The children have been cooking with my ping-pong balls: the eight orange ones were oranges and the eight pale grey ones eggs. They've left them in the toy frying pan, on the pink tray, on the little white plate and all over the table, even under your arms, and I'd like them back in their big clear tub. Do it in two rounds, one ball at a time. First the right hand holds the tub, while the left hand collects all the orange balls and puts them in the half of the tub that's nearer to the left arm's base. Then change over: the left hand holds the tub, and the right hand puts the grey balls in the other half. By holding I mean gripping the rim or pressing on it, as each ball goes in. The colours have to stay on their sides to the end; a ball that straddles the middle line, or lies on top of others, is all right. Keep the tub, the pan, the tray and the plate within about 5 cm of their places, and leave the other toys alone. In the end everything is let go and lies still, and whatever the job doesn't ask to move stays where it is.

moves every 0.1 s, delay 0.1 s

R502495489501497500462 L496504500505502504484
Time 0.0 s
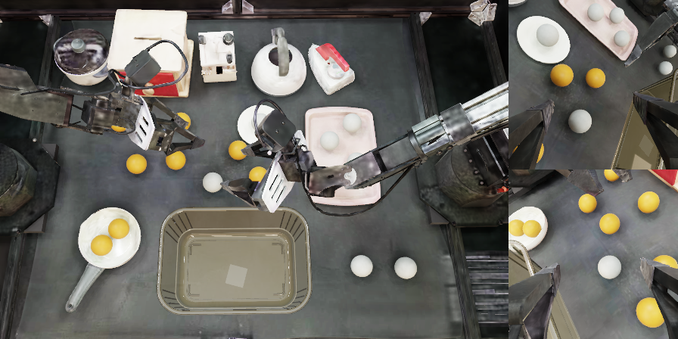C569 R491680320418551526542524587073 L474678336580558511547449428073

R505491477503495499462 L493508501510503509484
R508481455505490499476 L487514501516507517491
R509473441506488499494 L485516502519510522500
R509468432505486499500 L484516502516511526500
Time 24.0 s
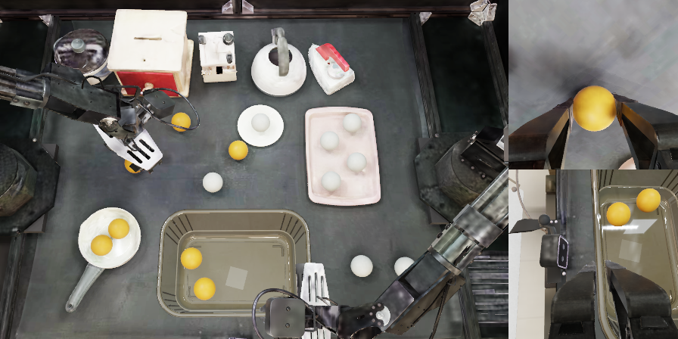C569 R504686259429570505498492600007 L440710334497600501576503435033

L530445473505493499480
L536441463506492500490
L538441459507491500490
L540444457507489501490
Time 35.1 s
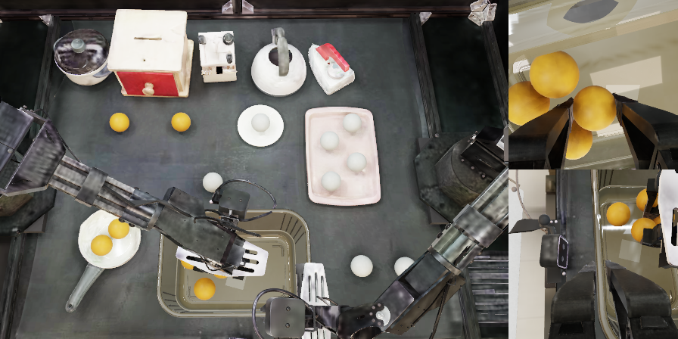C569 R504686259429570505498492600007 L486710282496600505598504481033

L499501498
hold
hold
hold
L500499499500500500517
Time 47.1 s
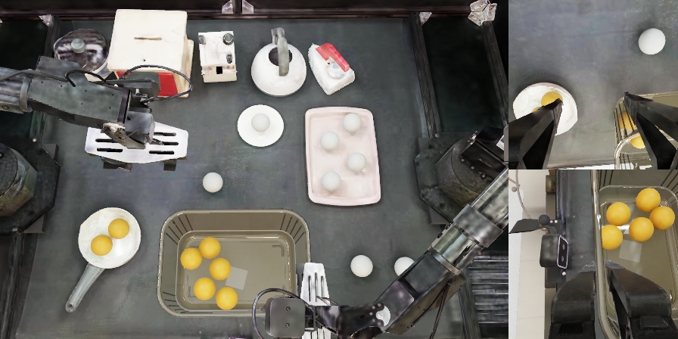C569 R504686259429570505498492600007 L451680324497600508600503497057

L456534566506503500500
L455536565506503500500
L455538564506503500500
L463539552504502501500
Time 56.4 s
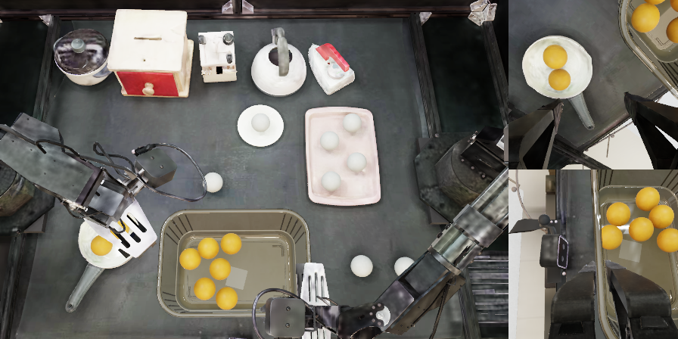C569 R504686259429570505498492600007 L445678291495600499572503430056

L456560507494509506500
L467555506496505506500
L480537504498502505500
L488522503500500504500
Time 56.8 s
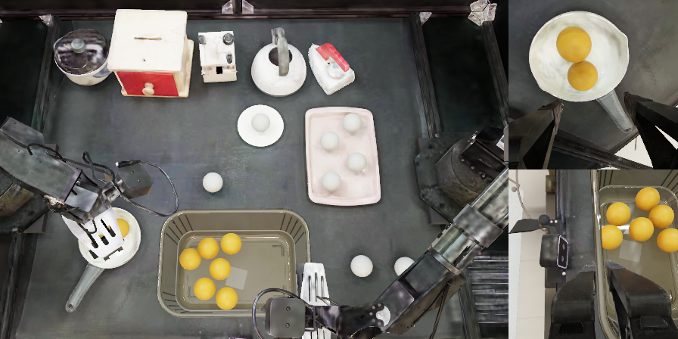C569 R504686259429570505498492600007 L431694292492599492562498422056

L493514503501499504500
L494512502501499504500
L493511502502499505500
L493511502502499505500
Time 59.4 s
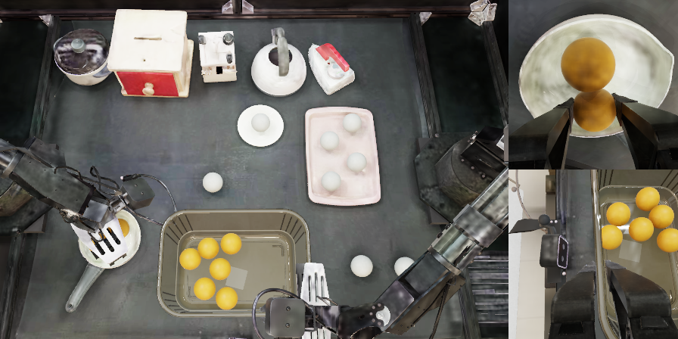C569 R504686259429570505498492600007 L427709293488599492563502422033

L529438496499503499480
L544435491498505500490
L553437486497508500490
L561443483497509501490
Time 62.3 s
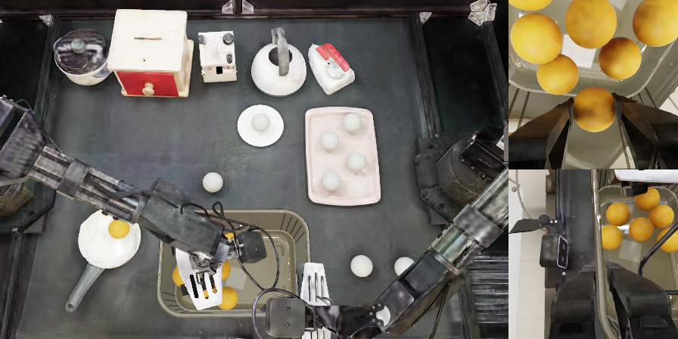C569 R504686259429570505498492600007 L470703276477597492529499404034

L501500500500500500513
hold
hold
hold
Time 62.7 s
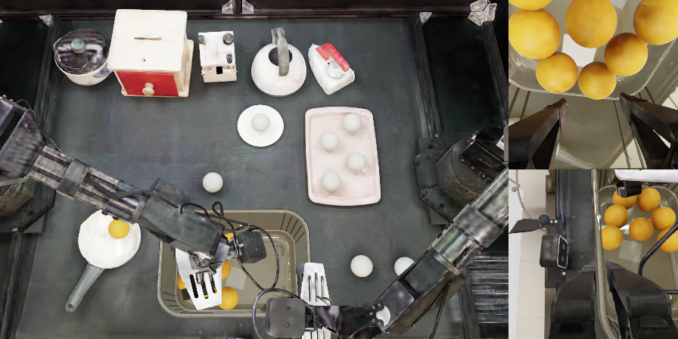C569 R504686259429570505498492600007 L470703276477597492529499404048

hold
L503487501500499499500
L503473502501499498500
L506454507503496495500
L510442512504493493500
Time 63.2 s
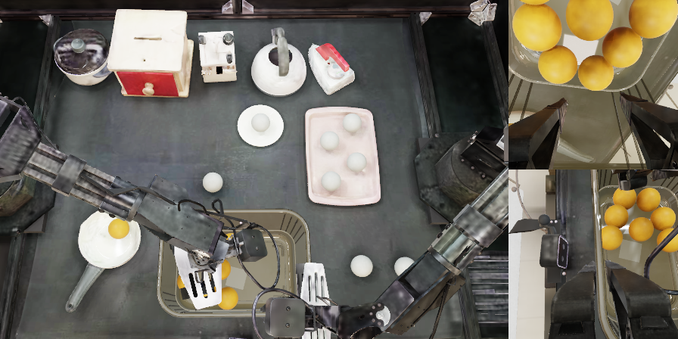C569 R504686259429570505498492600007 L470695277479597493530500405048

L498443519505489491500
L486448523505486490500
L462468528505482489500
L443488531505480489500
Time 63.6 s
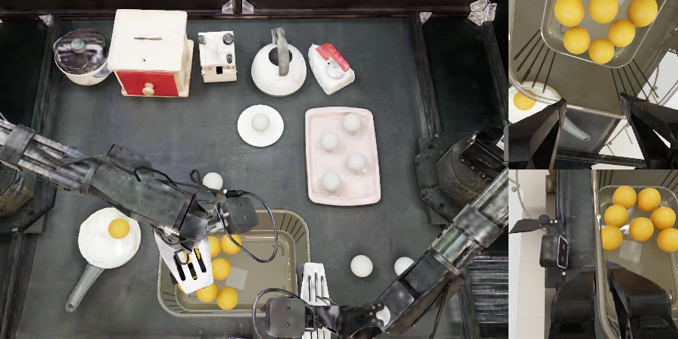C569 R504686259429570505498492600007 L466676283492600496545500411048

L437512531506480489500
L437529529507481491500
L444548529509482493500
L451559529510483495500
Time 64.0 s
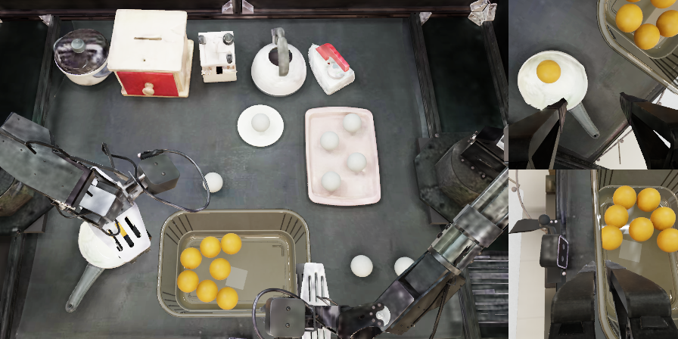C569 R504686259429570505498492600007 L445681292507600502567497426048

L465559523508487497500
L476553518506492499500
L486535513504496501500
L492520508504499502500
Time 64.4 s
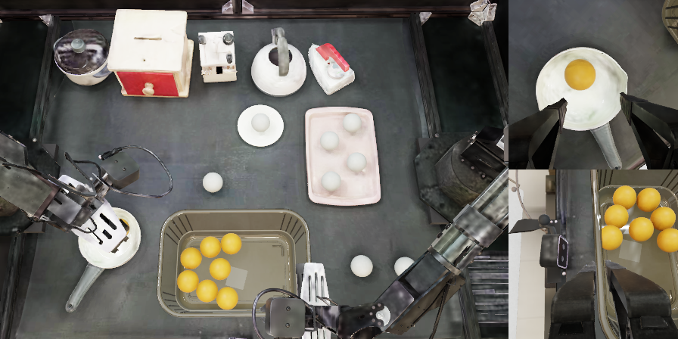C569 R504686259429570505498492600007 L436696297511599508576497435048

L494513505503500503500
L495511504503500504500
L495510504503500504500
L495510505503500504500
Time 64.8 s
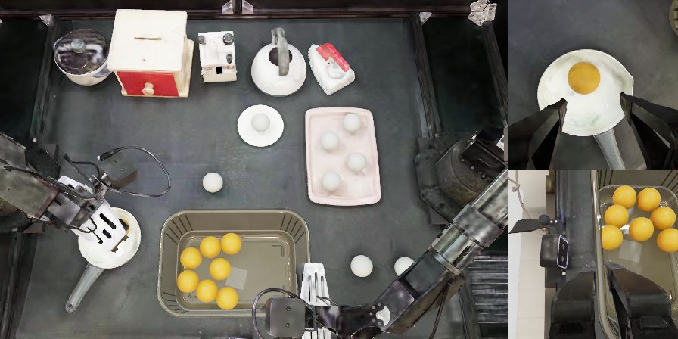C569 R504686259429570505498492600007 L435697298511599510576498435048

L496507504502500502500
L498505502
L499503501
hold
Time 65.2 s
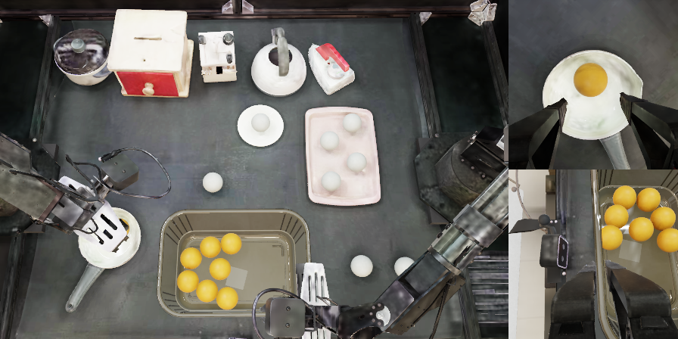C569 R504686259429570505498492600007 L435699299509599511576501435048

hold
hold
L500514501
L501528503
L502532503
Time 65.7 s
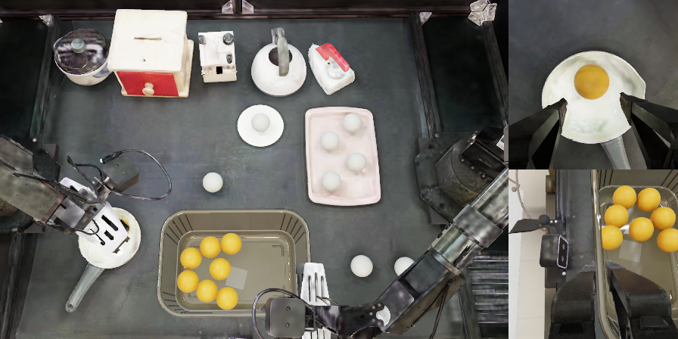C569 R504686259429570505498492600007 L434702299509599511576501435048

L503530504
L502519505
L502508504
L501502503
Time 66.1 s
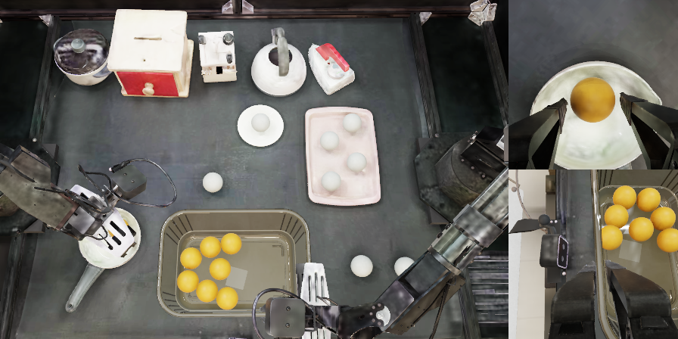C569 R504686259429570505498492600007 L435711299509599511575501434048

L501500503
L501500503
L501500503
L500500503500499501474
L500500502500499501474
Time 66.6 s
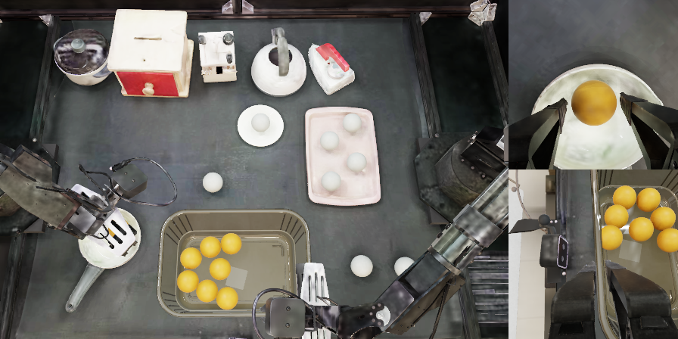C569 R504686259429570505498492600007 L435711300509599511576501435043

L499486498500499500475
L497471496500500500479
L507449489499502500479
L515435483498503500479
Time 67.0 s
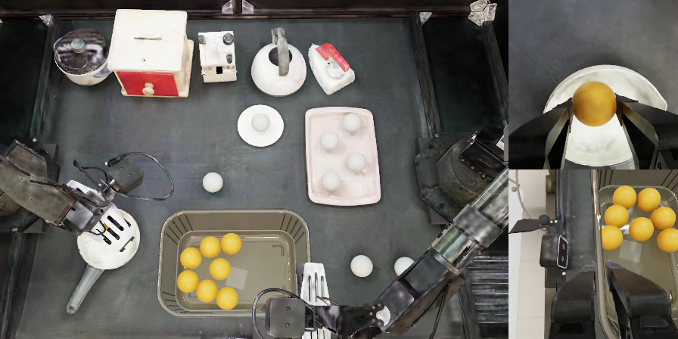C569 R504686259429570505498492600007 L434706300507599512577503436034

L530431477497505501490
L540432475496505502490
L552441475496505503490
L561449476497504504490
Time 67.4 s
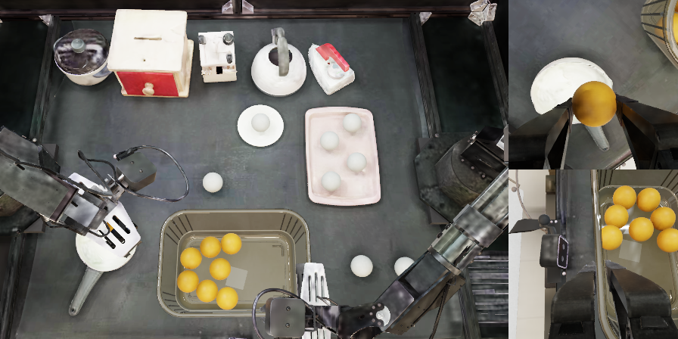C569 R504686259429570505498492600007 L444684294504599510573503432034

L568472475497505504490
L571492475497505504490
L559523476496504503490
L545543478496503502490
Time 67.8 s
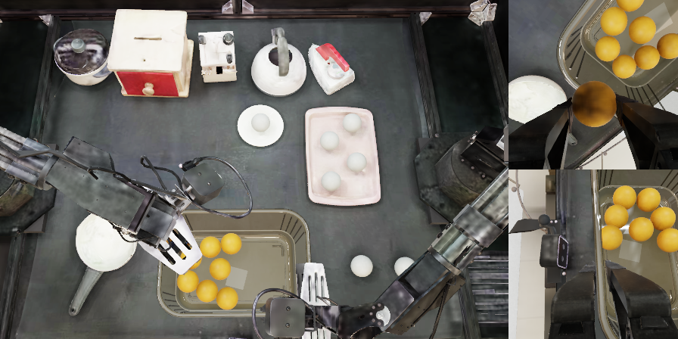C569 R504686259429570505498492600007 L467679287497600507569507428034

L528552480496503501490
L517552482496502500490
L511540488497502499490
L505531492
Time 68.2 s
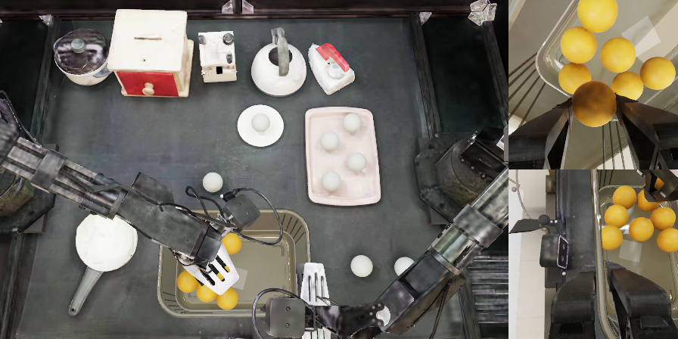C569 R504686259429570505498492600007 L476698282494600504567507426034

L502514495
L501503495
L501496495
L501495496
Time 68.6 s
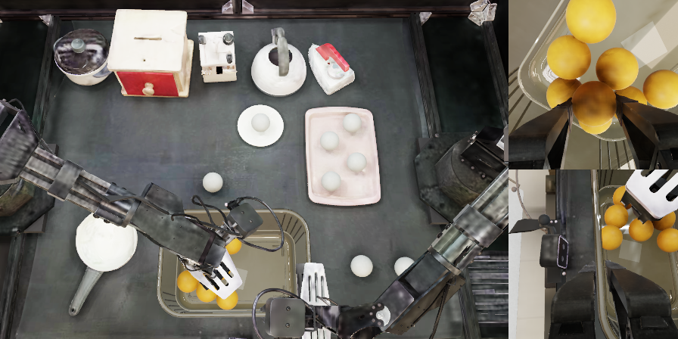C569 R504686259429570505498492600007 L477705281494600504567507426034

L501494495
L500495496
L501495497
L501495497
L500495497
L500495497
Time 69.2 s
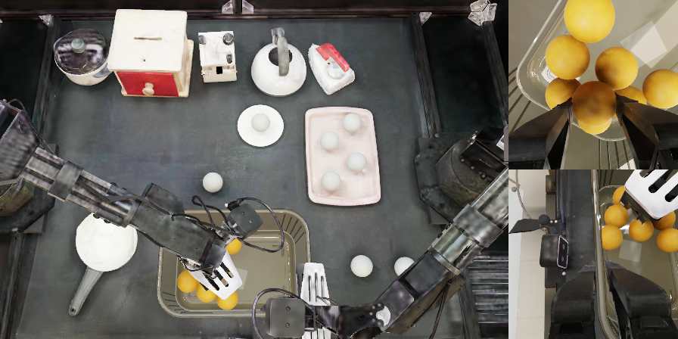C569 R504686259429570505498492600007 L477705281494600503566507426034

L500496498
L500497499
hold
hold
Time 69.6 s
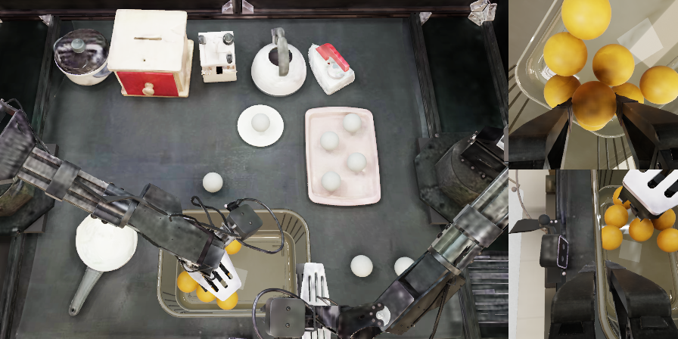C569 R504686259429570505498492600007 L477704280495600503566506425034

hold
hold
hold
L500501501500500500516
L501500501500500500516
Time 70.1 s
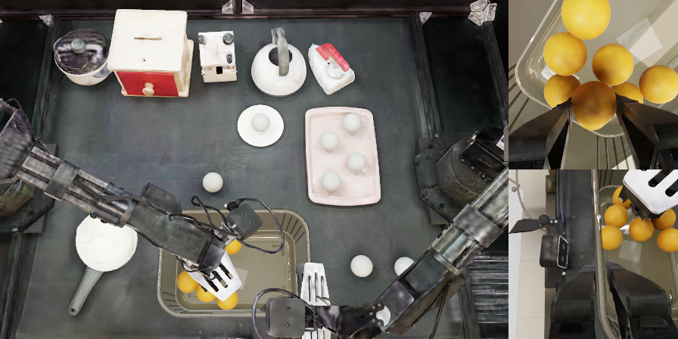C569 R504686259429570505498492600007 L477704280495600503566506425036

L501500501500500500512
hold
hold
hold
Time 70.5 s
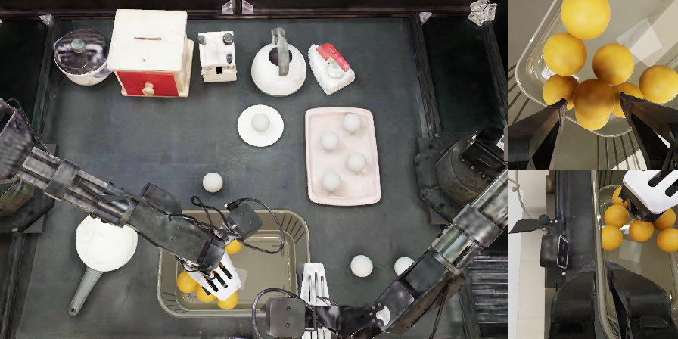C569 R504686259429570505498492600007 L477704280495600503566506425048

hold
L500487499501502499500
L501474498502503497500
L503459494507512490500
L506451488511520483500
L505448482514527477488
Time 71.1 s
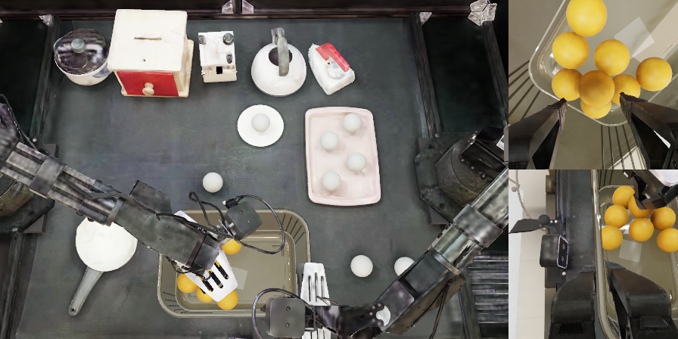C569 R504686259429570505498492600007 L477695280501600509560506420048

L506447480514530473488
L505456477512530471493
L505465474511530470500
L504481467509528471500
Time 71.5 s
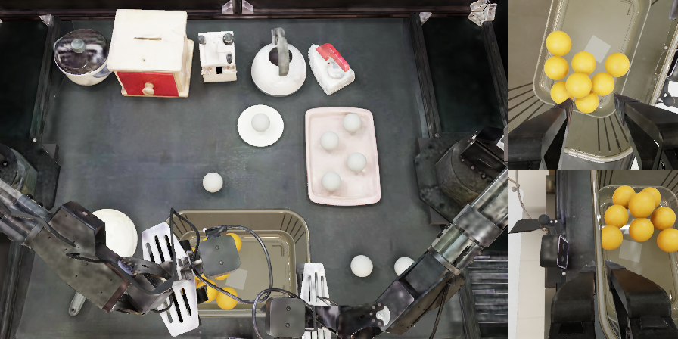C569 R504686259429570505498492600007 L479678273537591518531506405037

L503493462506527473500
L502504468504521479500
L502509475503516484500
L502508488502508492500
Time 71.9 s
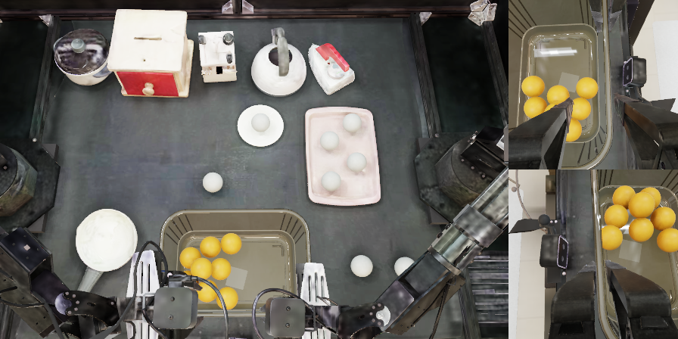C569 R504686259429570505498492600007 L480675262566574509505508400037

L501506495501504497500
L500505498
L500504499
L500503499
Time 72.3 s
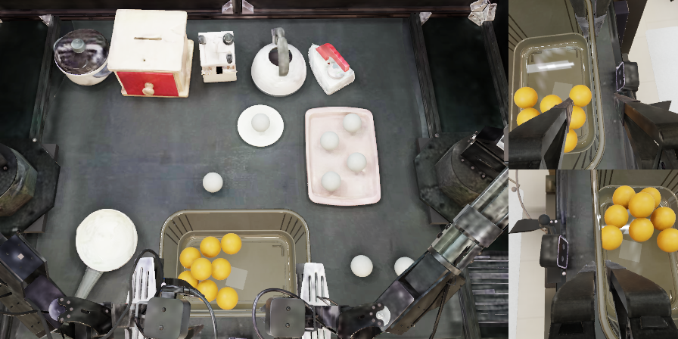C569 R504686259429570505498492600007 L481676260570571506500509400037

L500503499
L500504499
L499503499
L499503499
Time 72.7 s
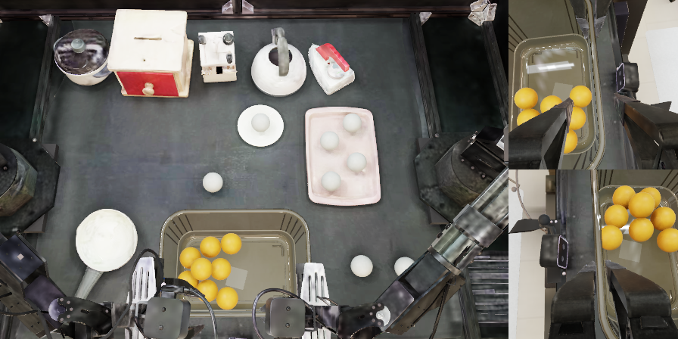C569 R504686259429570505498492600007 L481676260571571506500509400037

L500503500
L500503500
L500502500
hold
hold
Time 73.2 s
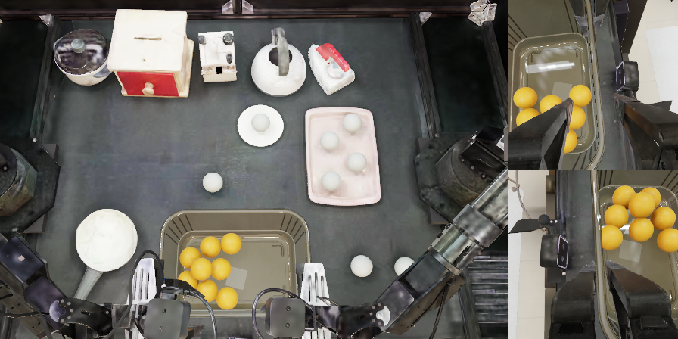C569 R504686259429570505498492600007 L481677259570571506500509400037

hold
R500501500500500499530 L500511500500499500500
R500500500500500499530 L500522500501497500500
R498485499500500500521 L500525499
R497470499 L500522499
R506462501499499499500 L500513499
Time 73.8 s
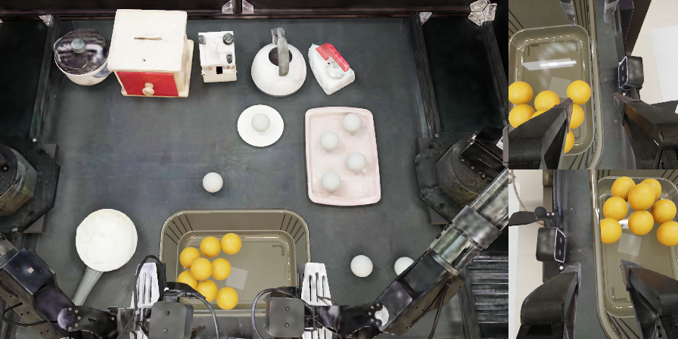C569 R505687260432573506499490600035 L481683259570571509503509400037

R515458503497498497500 L500506500
R536468509495497491500
R552478515495496486500
R562496520495496482522
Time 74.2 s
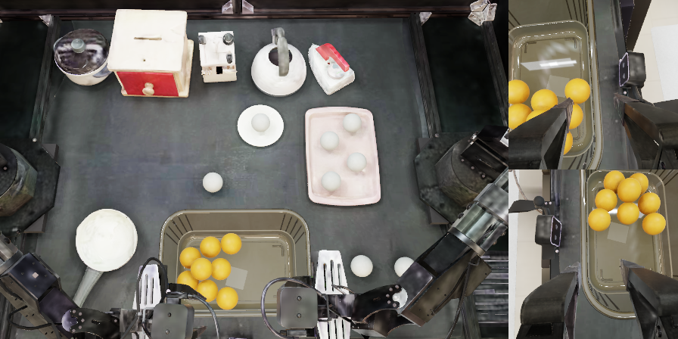C569 R516678265441580504494491599035 L481686259570571509502510401037

R564509522496496481522
R561521523496497480512 L500500500500500500463
R558528524497497480500 L500500500499500500463
R555533525497498481500 L500500500499500500478
